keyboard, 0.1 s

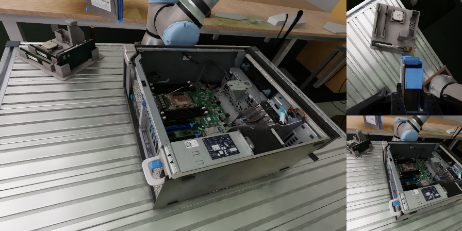R -160 144 609, 2 99 12, 32 -12 94, 28. Camera 470, 15 73 67, 98 -20 0

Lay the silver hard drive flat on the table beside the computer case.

> d25 s11 i1 q1 x28
